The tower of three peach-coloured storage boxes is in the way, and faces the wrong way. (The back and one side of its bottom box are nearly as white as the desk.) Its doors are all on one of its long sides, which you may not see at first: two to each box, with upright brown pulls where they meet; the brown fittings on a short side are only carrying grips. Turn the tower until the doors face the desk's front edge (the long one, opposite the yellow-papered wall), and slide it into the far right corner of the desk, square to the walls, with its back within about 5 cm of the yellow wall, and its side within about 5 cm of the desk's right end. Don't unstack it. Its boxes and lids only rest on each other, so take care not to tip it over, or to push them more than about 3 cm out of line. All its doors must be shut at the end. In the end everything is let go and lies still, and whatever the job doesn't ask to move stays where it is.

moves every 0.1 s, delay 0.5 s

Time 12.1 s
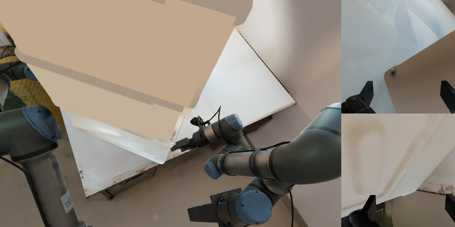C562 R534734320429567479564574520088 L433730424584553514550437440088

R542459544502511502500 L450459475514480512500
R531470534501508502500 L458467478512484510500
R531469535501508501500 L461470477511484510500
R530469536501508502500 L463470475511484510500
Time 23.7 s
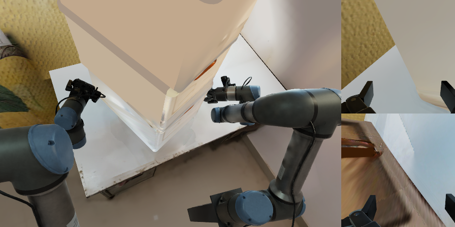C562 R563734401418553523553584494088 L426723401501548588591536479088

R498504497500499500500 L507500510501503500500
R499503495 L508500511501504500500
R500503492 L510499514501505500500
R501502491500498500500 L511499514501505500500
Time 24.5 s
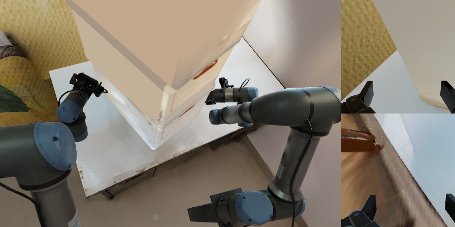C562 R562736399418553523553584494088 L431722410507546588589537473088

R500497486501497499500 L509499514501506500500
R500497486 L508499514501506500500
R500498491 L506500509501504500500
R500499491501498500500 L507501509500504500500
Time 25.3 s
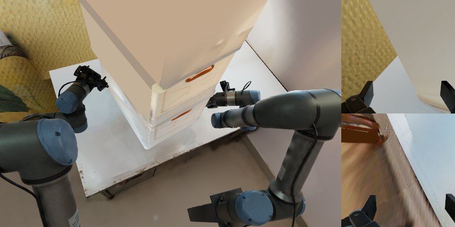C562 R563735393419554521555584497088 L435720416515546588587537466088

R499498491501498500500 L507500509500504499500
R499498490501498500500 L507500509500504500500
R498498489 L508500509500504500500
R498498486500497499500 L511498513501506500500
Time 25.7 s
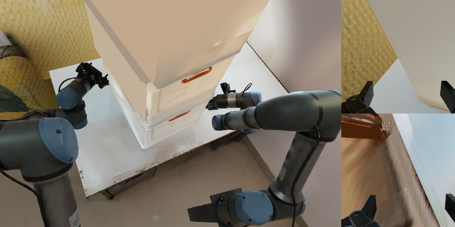C562 R563735389418554520555583499088 L438719422521544587584538460088

R498497487 L512498512501506500500
R499497486501497500500 L513498512501506500500
R499498490 L510500508500504499500
R498498490 L510500508501504499500
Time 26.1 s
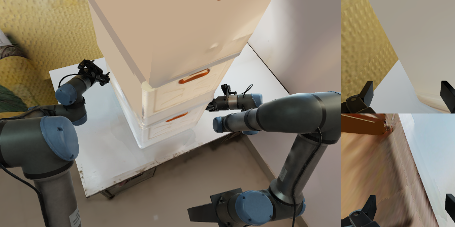C562 R563734385418555518556583501088 L440719427527543586581538456088

R498497490501498499500 L511500509500505499500
R497497486 L514499511501506500500
R497497486501497499500 L515499511500506500500
R497498486 L515499511501506500500
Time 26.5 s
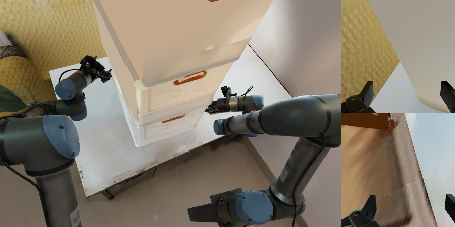C562 R563733381418555517556583503088 L443717430531542585579538452088

R498498491 L511500507500505499500
R495498484501497500500 L510500507501505499500
R495498490 L512500507500505499500
R494497486501497500500 L515499511501506500500
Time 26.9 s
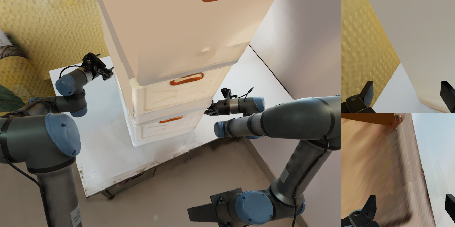C562 R563733377418556516557582505088 L446717434536542583576539448088

R495497486 L515499510501506500500
R496497486501497499500 L516499510501506499500
R497498490 L512500506500505499500
R496498491 L513500506500505499500
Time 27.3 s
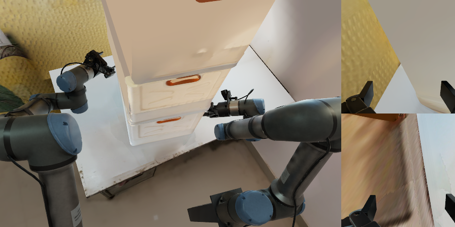C562 R562732373418556515557582507088 L449716437541541582573538444088

R495498490501498500500 L514500506500505500500
R494497487 L517499509501506499500
R494497487 L517499508501506499500
R494497487501498500500 L517499508501507499500
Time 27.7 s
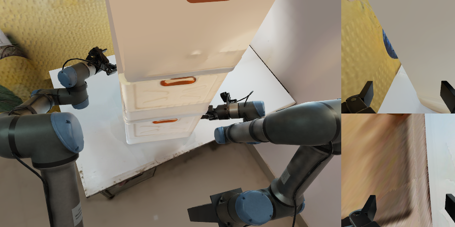C562 R561731369418556513558581509088 L454715441547540579570539439088

R496498491 L512500505500505500500
R496498491 L513500505500505500500
R494499490500498500500 L514500505500504499500
R492498487500497499500 L518499507501506499500
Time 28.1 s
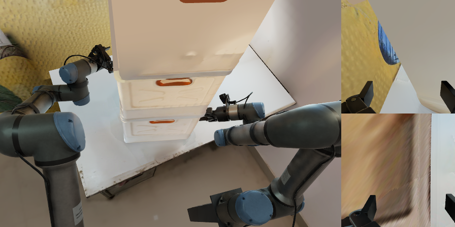C562 R559730365418556513558581511088 L457714444551539577566539436088

R492498487501497499500 L519499506501506499500
R491497486 L519499507501507500500
R489498485501497499500 L513500504500504500500
R495499493 L513500504500505499500
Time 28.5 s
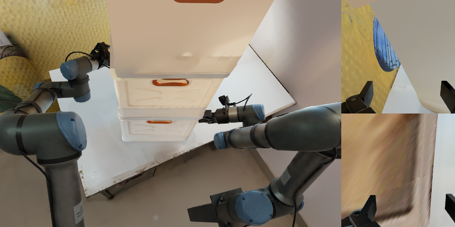C562 R557730361418557511558581512088 L461713447556538574562539432088

R494499491501498500500 L515501503500505499500
R492498488 L519499505500507499500
R492497488501497500500 L520499505500506499500
R493497488 L520499505500506499500
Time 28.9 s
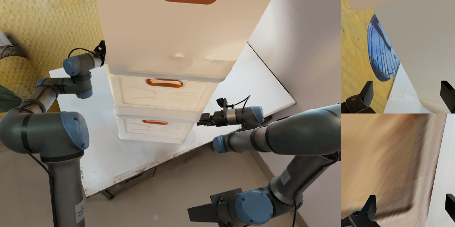C562 R555729357419557510558580515088 L466712449560537571558540429088

R495498492501498499500 L515500503501504499500
R494498492 L514500502501505500500
R493498492501498499500 L515500503501505499500
R491497489 L520500504500507499500
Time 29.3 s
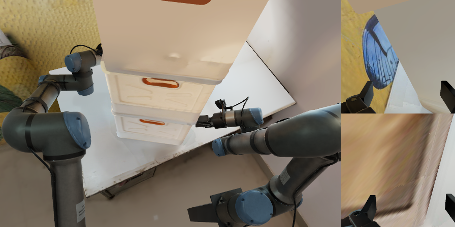C562 R553728353418557509558580517088 L470711451565536567554539426088

R492497489501497500500 L520500504500507499500
R491497489 L520499503500507499500
R494498493 L514500502500504499500
R493498493501498500500 L515500501500504499500
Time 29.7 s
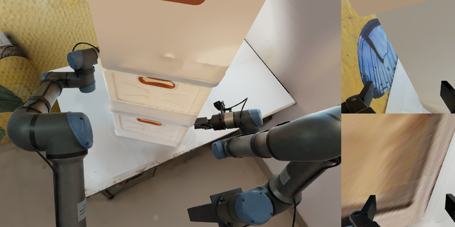C562 R551728350419558508558579518088 L475711453569535563550540423088

R493498493 L516500501500505499500
R490497490501497499500 L521499502501507499500
R490497491 L520499502501507499500
R493498493 L516500501500505500500
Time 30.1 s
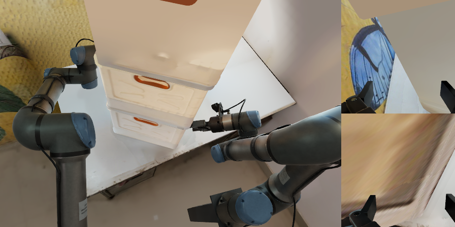C562 R548727347419558507558579520088 L479710455573534559546540421088

R491498495 L509499499500505500500
R488497497 L505498497500505499500
R483495497501500500500 L503495497500506499500
R484495498 L501496498500505499500
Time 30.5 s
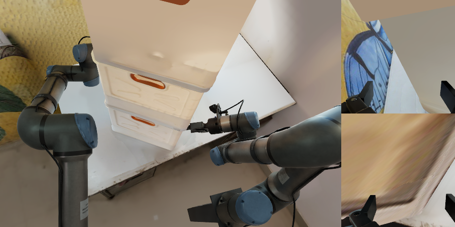C562 R545726344419559505558578523088 L484709456577533555541540418088

R488496499 L500498499500503500500
R479494499501502500500 L495497498500503500500
R487496502500504500500 L491497496500503500500
R483495502501504500500 L488494495500504500500
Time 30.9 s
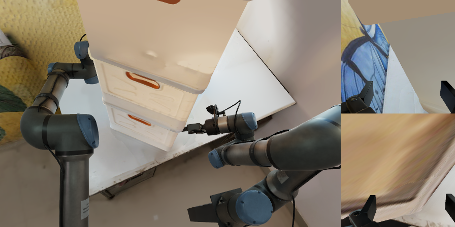C562 R542725342419559505558578522088 L486707455580533550536540416088

R484495502500503500500 L486492496500503500500
R489497502 L490494497
R491497502500502500500 L491495498500502499500
R492497502 L492496499
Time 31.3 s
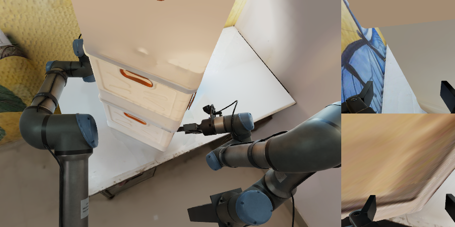C562 R537724342420559507559578522088 L485707455582533547533540414088

R507486493505496497500 L484485498500500501500
R524475483508489495500 L479477498500498502500
R518466467511484493500 L475467497500497503500
R500467457511483493500 L475467498500496502500
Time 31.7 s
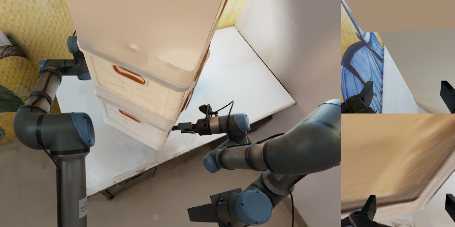C562 R532723343420559510560578520088 L482705453583533544530540413088

R482468451512483492500 L475467497500496502500
R480468453512483492500 L474467497500496502500
R475468454511483492500 L475467497500496502500
R474468456511483493500 L475467497500496502500
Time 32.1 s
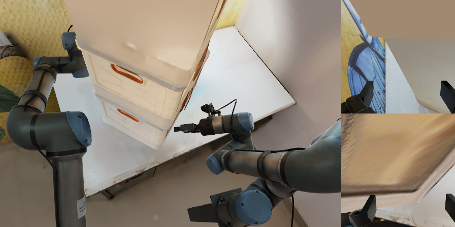C562 R537715338422562507561573532088 L475697453583534545530541414088

R472468456511483493500 L475467497500496502500
R472468457511483493500 L474467496500496503500
R470468457511483493500 L475467496500496503500
R470468458511483493500 L475467496500496502500
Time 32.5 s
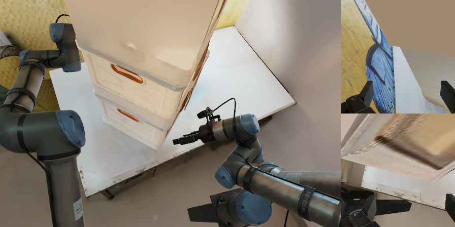C562 R529702318429571499558558557088 L466684451579536549534541416088

R470469458512483492500 L475467496500496502500
R470468458512483492500 L475467496500496502500
R481480473508489495500 L483479497
R491491489503496498500 L492491499
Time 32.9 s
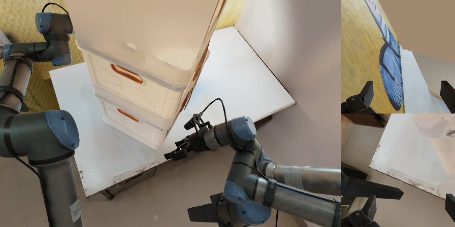C562 R520692304435576495549546574088 L458673450576539553536542417088

R499502500 L498499500
R499502500
R500500500 L500500500
R500500500
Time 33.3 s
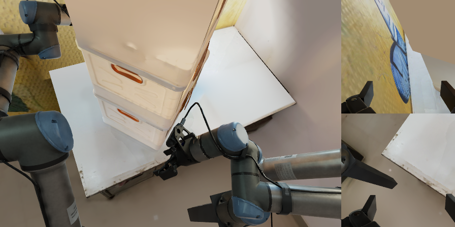C562 R510681289444582494536531588088 L450662449572540556539543419088

hold
hold
hold
hold
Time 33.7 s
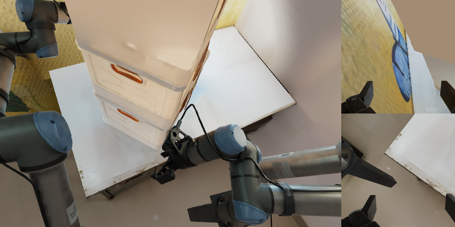C562 R509682289444583495537531588088 L450662449572540556539543419088

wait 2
R497500502
R488501507503501501500
R475502514505502502500
R462504521509504503500
R451506528511505503500
R443509534513506504500
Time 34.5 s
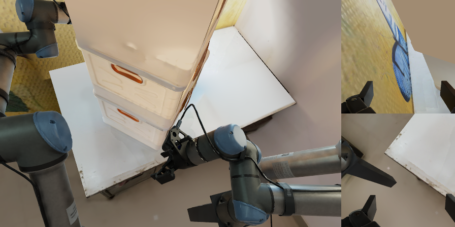C562 R509682289444583495537531588088 L450662449572540556539543419088

R436514538514507504500
R433519541516508504500
R432525543517509504500
R434531544518510505500
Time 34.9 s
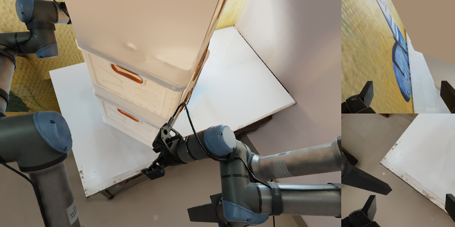C562 R494683298441580507541522589088 L450662449572540556539543419088

R438538544517510505500
R445543542517511504500
R454547540517511504500
R465550537517512504500
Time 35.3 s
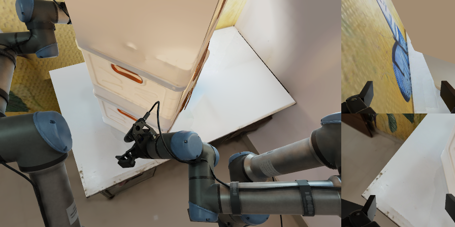C562 R470690313439574529549507587088 L450662449572540556539543419088

R475552534515511504500
R484551530513510503500
R492548525512509503500
R499543521511509502500
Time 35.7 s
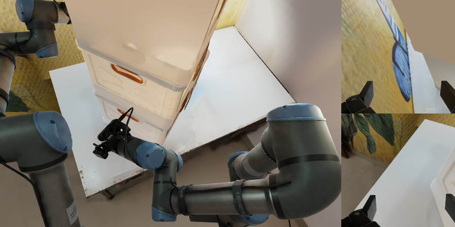C562 R452704327440563550560494580088 L450662449572540556539543419088

R503536516509507502500
R504527512506505501500
R503517507503503501500
R502508503
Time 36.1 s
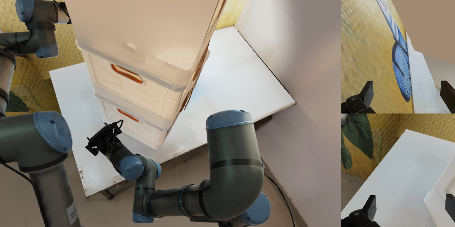C562 R445722338445550567570483569088 L450662449572540556539543419088

R501502501
hold
hold
hold
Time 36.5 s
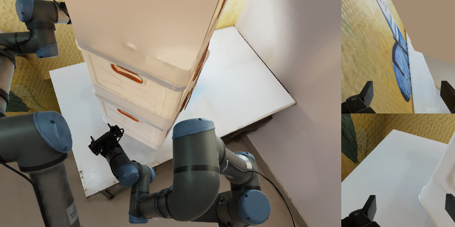C562 R446733343450542575576479562088 L450662449572540556539543419088

R502500506
R504500512
R504501512
R503501509
R502501508501500500500
R502500510
R501501510
